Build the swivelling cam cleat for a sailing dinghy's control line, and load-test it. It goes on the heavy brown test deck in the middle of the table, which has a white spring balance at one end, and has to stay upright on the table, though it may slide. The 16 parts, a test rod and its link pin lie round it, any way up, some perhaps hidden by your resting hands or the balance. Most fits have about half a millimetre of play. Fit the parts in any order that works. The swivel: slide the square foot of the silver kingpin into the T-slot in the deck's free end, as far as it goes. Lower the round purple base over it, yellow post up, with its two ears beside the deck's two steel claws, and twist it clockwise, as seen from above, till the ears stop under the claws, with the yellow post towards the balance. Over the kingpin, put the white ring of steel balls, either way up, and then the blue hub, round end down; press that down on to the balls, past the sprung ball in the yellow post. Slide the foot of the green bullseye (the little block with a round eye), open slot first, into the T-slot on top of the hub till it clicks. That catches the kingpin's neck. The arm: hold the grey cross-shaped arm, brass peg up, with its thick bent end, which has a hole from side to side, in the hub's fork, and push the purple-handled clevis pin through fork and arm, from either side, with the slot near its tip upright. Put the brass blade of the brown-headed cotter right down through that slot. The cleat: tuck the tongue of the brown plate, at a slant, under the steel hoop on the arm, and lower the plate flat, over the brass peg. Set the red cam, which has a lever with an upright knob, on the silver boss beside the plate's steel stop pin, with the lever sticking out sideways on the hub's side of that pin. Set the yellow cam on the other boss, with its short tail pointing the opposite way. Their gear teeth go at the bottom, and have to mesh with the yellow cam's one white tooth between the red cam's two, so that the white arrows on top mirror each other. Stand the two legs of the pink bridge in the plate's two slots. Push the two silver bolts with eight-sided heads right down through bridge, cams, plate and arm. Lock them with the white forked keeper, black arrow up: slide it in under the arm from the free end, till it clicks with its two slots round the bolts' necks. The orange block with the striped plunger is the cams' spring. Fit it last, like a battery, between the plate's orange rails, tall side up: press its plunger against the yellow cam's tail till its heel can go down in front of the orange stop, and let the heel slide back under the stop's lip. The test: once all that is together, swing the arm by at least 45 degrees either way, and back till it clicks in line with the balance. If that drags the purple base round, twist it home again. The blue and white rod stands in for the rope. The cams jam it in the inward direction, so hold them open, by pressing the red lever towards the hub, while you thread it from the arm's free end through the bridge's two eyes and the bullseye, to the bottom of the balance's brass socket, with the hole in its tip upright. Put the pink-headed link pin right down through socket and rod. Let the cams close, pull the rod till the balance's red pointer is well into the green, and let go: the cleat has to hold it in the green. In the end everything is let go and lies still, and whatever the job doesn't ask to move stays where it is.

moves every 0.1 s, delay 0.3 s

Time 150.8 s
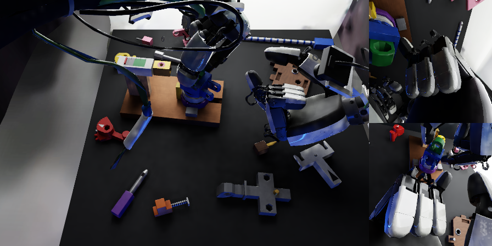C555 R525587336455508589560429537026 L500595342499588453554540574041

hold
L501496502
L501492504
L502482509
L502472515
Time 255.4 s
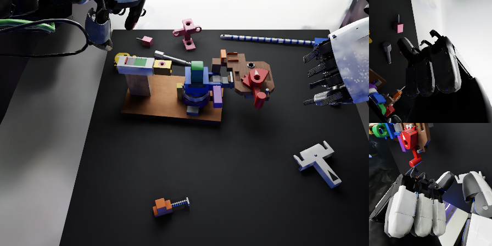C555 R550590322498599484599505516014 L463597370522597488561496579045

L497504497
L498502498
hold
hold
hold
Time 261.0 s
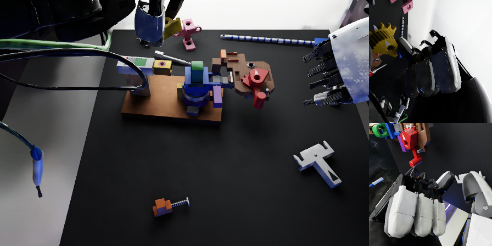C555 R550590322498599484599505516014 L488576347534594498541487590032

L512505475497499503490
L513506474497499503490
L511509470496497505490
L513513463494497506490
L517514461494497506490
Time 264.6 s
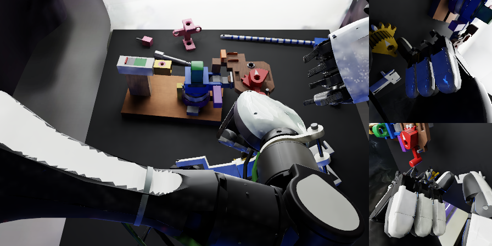C555 R550590322498599484599505516014 L519608303524597498512500599032

L501502499
hold
hold
hold
L501501500500500499520
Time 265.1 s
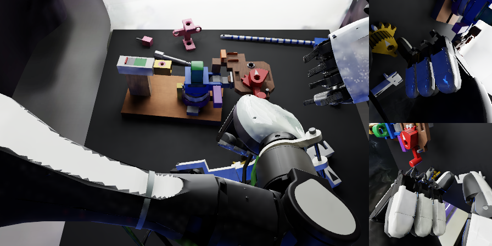C555 R550590322498599484599505516014 L519609303524597497512500599032

L500500500500500499520
L500500500500500500516
L499500500500500500510
L500500500500500500507
L500500500500500500506
L500500500500500500505
L500500500500500500505
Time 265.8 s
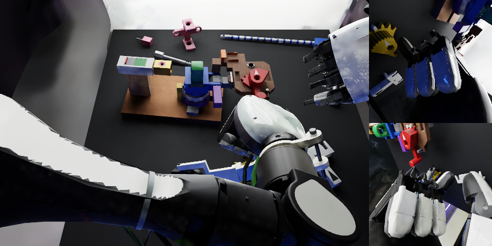C555 R550590322498599484599505516014 L519609302525597497512500599041

L499496500
L498491499
L494479500
L492468502
L494476503
L496488503
L498498500
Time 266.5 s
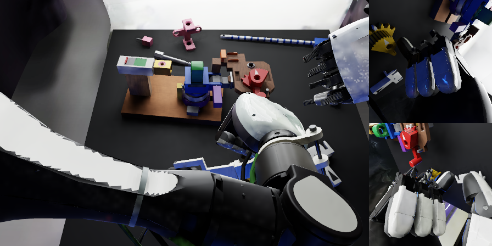C555 R550590322498599484599505516014 L518606302524597496512501599042

hold
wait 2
L491492501
L483485501
R491492499500499504536 L473480503
R481485497501499508536 L467478504
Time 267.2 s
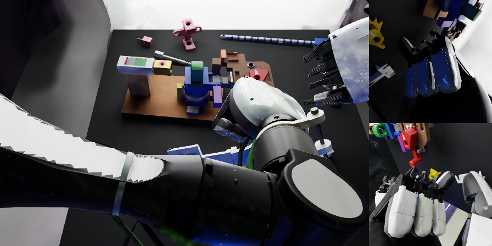C555 R550590322498599484599505516014 L516601302525597497512500599042

R479483497501499509528 L468482503
R476481495501499511516 L467484503
R473479495501500514510 L466485503
R476482495500500513508 L469487503
R476482494499501513506 L473492504
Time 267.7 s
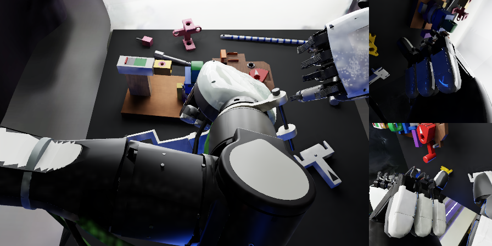C555 R543585321487598485597515517042 L504592303525597497512500599042

R474480494500501514505 L477496502
R477482494500501512505 L483497501
R478481495499502512505 L490498501
R477478496499503514505 L496499501
R482482497499502511500
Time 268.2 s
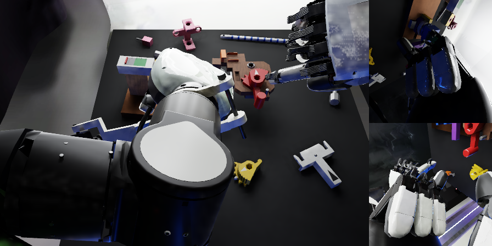C555 R530575319464592486591538516045 L492589304525597497511500599042

R483481497498503512500
R480476498498505515500
R485482498498503511500
R487482498498504511500
R485477501498506514500
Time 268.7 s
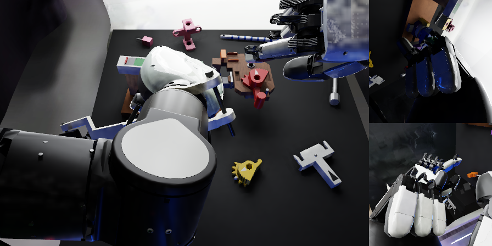C555 R522566319446583488582555512045 L491588304525597498511500599042

R484472501496508517500
R486473501495508516500
R490476504494509515500
R492478506494511515500
R496482507493512514500
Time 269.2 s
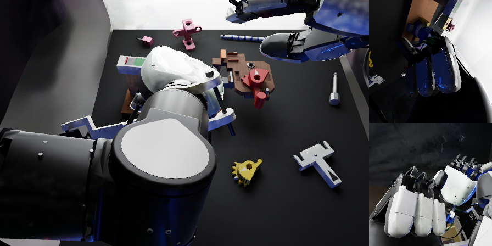C555 R514554320426567492567574502045 L491588304525597498511500599042

R497484507491511513500
R500488509490512512500
R502490510490513511500
R504496509489513509500
R505499508489512509500
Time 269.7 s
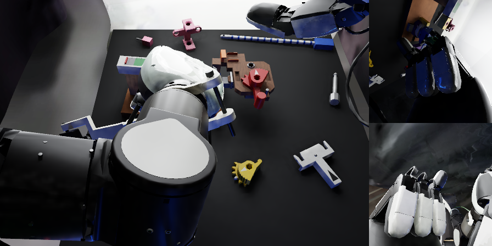C555 R512543325411545504543588480045 L491588304525597498511499599042

R507504508488512508500
R507507508487513506500
R508511506486513505500
R509514504486512505500
R510518502485512503500
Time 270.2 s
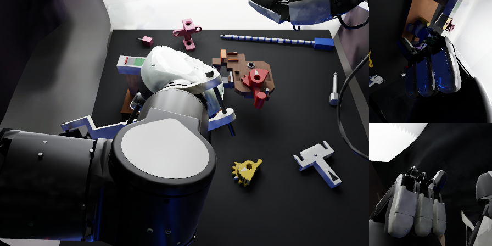C555 R515542330408535517525587459045 L491588304525597498511499599042

R510521500484512502500
R509524497484511501500
R509526495484510501500
R509528491483509500500
R509530489483509499500
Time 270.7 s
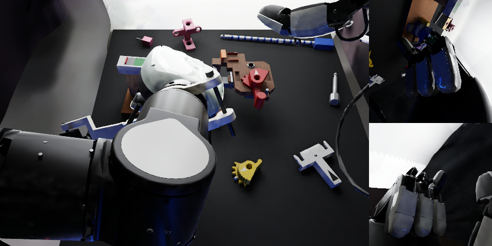C555 R520550332411535530509576435045 L491588304525597498511499599042

R509531485482508498500
R508532482482508498500
R508531479483507497500
R507531477483506497500
R504520484488504499500
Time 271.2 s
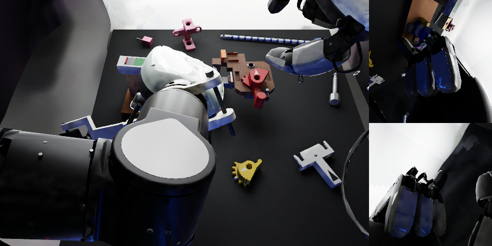C555 R526566327418548532496552415045 L491588304525597498511499599042

R503519483489503498500
R505523479487503497500
R504519481489503498500
R503520479488502498500
R502522475487502497500
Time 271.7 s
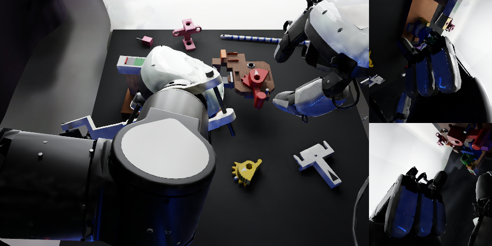C555 R529577319423557528491534406045 L491588304525597498511499599042

R502521476488502497500
R499521476489501497500
R499521478489501497500
R497521478489501498500
R496514485493500499500
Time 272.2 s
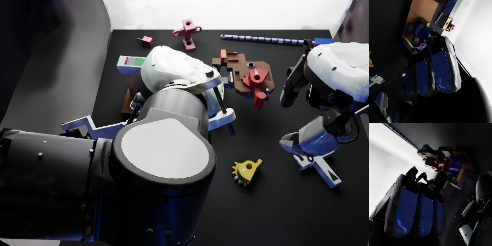C555 R531587309427566519488515402045 L491588304525597498511499599042

R494512492496500500500
R493513495
R492513496
R493512496498500499500
R493509497
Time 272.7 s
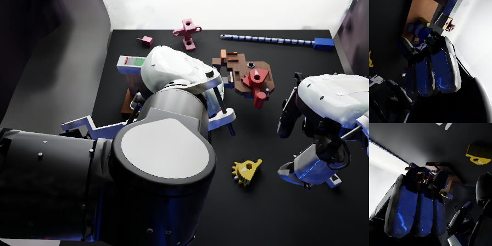C555 R530595302429570511487503401045 L491588304525597498511499599042

R494508498
R494508498
R495508498499499500500
R495507498
R497504499
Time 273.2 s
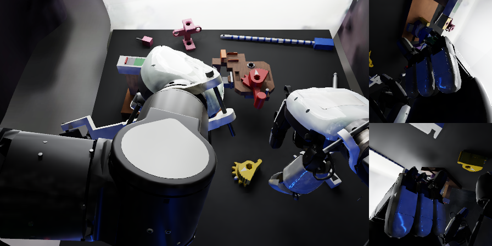C555 R528599301430571510487502401046 L491588304525597498511499599042

R498502499
hold
hold
R493507501
R488513502
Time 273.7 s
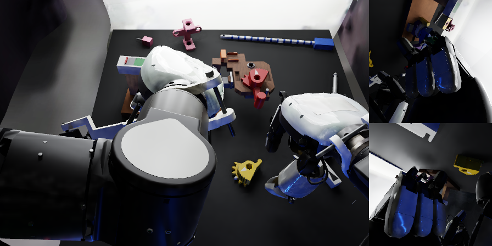C555 R527601300430571509487501401046 L491588304525597498511499599042

R485514501
R486512499
R488509499
R490508499
R491507500
R493506500
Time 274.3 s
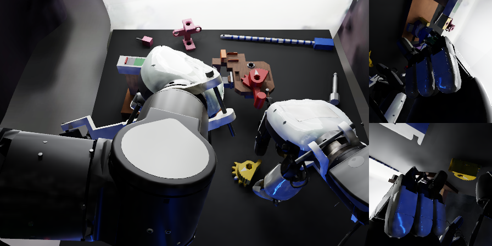C555 R523606301430571509488501401046 L491588304525597498511499599042

R493506500
R493506500
R494505500
R496502500500500500460
R498501500500500500460
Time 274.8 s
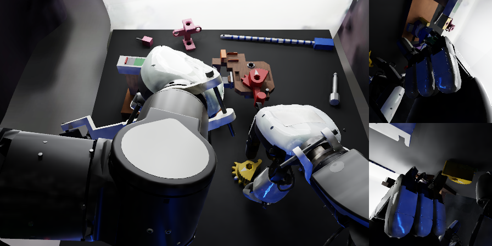C555 R520609302430571509487501401046 L491588304525597498511499599042

R500500500500500500465
R500500500500500500473
R500500500500500500473
R500500500500500500473
hold
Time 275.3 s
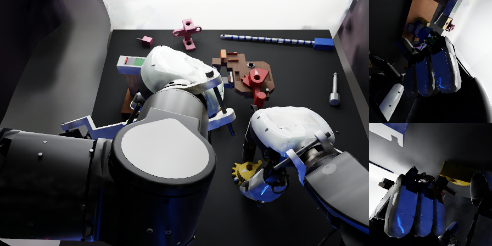C555 R519609301430571509488501401032 L491588304525597498511499599042

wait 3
R500495501
R500490501
R501479500
R501469501
R501477502
R502489503
R502498501
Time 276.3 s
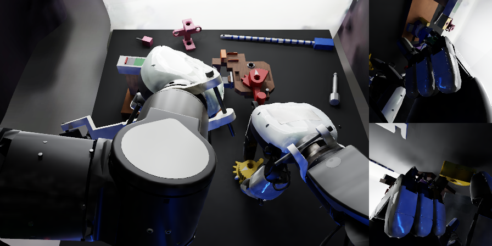C555 R519604301431572508488500401032 L491588304525597498511499599042

hold
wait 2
R499485505502499501490
R498472509504498503490
R495465519508496505490
R496468526511494505490
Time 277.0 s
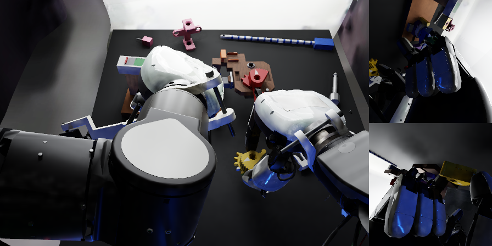C555 R519600302430571509488501401032 L491588304525597498511499599042

R497474525511495505490
R499475525512494504490
R499473526513493504490
R500477522510494503490
R503477523511494502490
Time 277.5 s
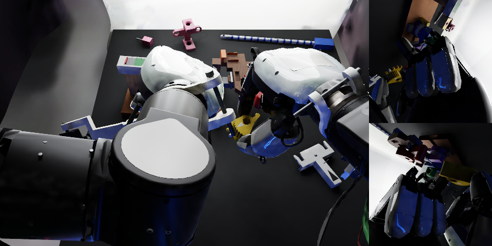C555 R516587310424563512496513401032 L491588304525597498511499599042

R502473524513492502490
R503478520511494500490
R507478520511493499490
R508474522513490498490
R515472526515489495490
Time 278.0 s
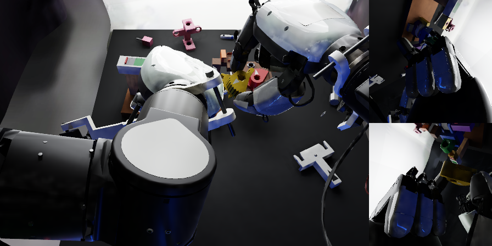C555 R514575320418557513508532406032 L491588304525597498511499599042

R522475529515490493490
R529482530514492490490 L508496502495504502500
R535488530512493487490 L517492504490507505500
R527493522508496490490 L518491505493506502500
R529496521506499490490 L523491507494505501500
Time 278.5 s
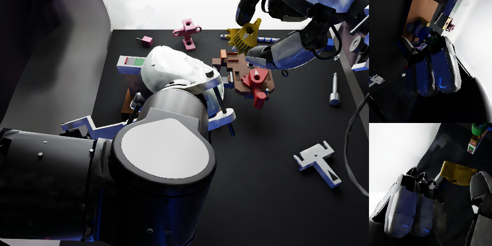C555 R518563330420559508529551419032 L491589303522597494514503599042

R531498521504499490490 L524494503491506503500
R530498521505500490490 L527494503492506502500
R535499524505502490490 L529493505493507502500
R534500523503502490490 L528495503492507503500
R536500524503503489490 L529495504491507503500
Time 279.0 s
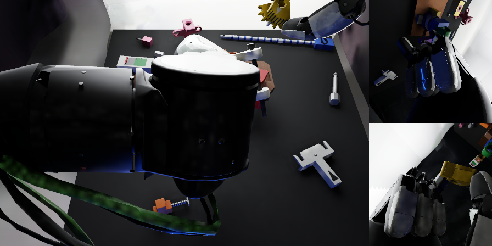C555 R531561339430570510542552426032 L500585304514596478523519595042

R537499526502504490490 L529496503491507503500
R536500526502504492490 L530496504491506503500
R534500525502504492490 L529497503492506504500
R532500524501504492490 L527499502491507504500
R530499526501504493490 L526501501490508504500
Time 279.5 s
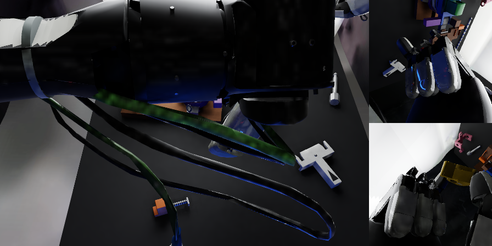C555 R547562349441579513546547425032 L510584305503592462532535588043

R524499523502503494490 L522502501492506503500
R519500523500502495490 L515500501496502501500
R515501524498500497490 L508499500
R504505523496496496490 L503499500
R492509519493493498490
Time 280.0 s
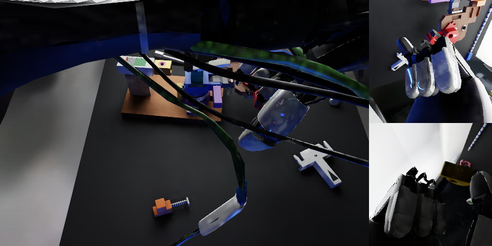C555 R561562359449585515545542421032 L519585306493586450538549579043

R475513510491489499490
R462515502489486500490
R469511500493489499490
R468510495493490500490
R465512490490489501490
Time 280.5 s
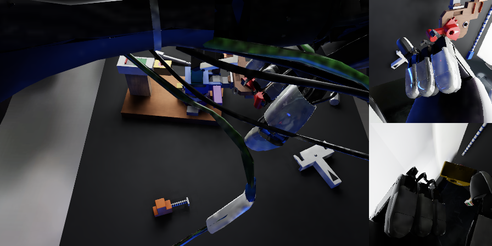C555 R560566365449586501551531420032 L520585306493586450538549579043

R472510491492491500490
R470510489492490500490
R467511484489489501490
R471510486491490501490
R470509483491490501490
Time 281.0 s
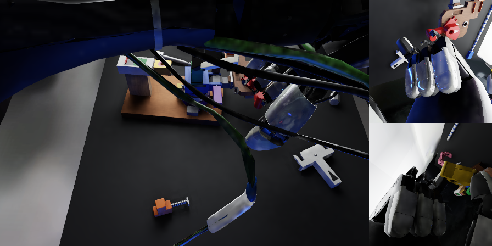C555 R546572361450584478564519425032 L520585306493586450538549579043

R468509479489489501490
R473508481491490500490
R472508481492490500490
R473508479491490501490
R480507485494492501490
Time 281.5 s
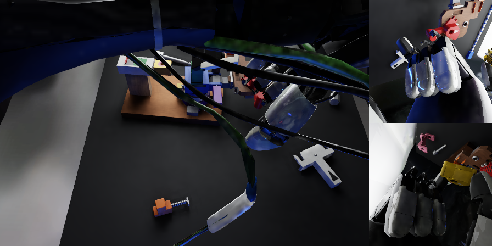C555 R534576352453577457574508434032 L520585306493586450538549579043

R484509489496494500490
R487511491496496500490
R491514493497497500490
R493515495
R496512497
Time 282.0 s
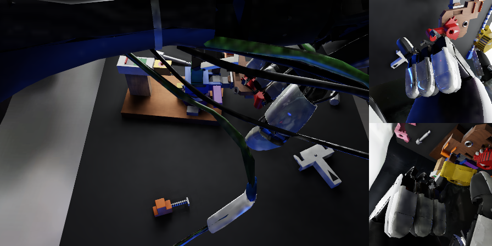C555 R527579347457572446580503441032 L520585306493586450538549579043

R497510498
R498509500
R498509500
R498509499
R498509499
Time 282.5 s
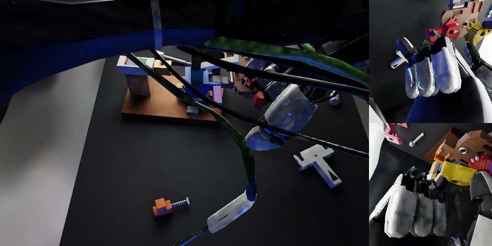C555 R525584345458571444582502442032 L520585306493586450538549579043

R498509499
R498506499
R497503499
R497500499
R498500499
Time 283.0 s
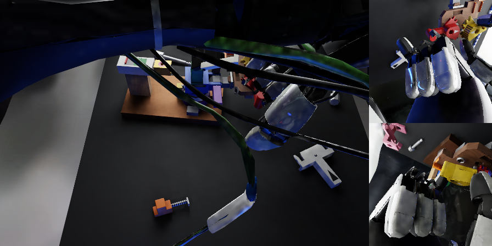C555 R526588345458571444581502442032 L520585306493586450538549579043

R498500499
hold
hold
hold
hold
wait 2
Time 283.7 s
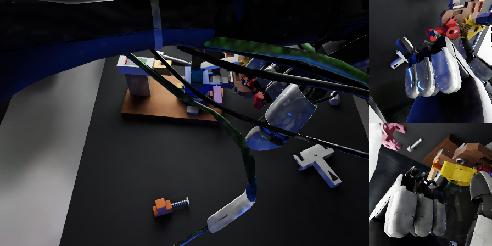C555 R525589345458571444582502442032 L520585306493586450538549579043

R500503500
R500506499
R500505499
R500502499
hold
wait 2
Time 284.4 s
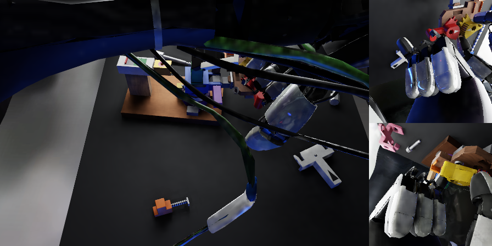C555 R525590345458571443582502443032 L520585306493586450538549579043

R501502501
R500503501500500501490
R500504500
R499505499
R499503499
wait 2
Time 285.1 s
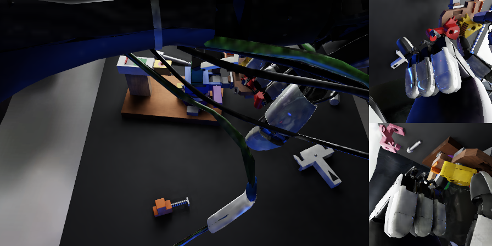C555 R525591345458571444582503442032 L520585306493586450538549579043

hold
hold
R500502500
R501504500
R501503499
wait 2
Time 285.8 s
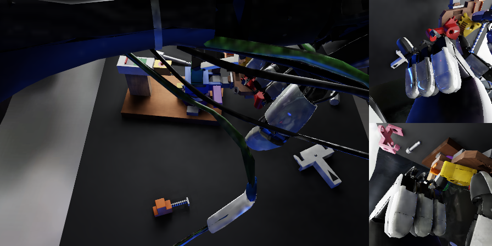C555 R525592345458571444582503442032 L520585306493586450538549579043

hold
R501501500500500500517
R500501500500500500517
R500501500500500500514
R500500500500500500508
R500499501500500500506
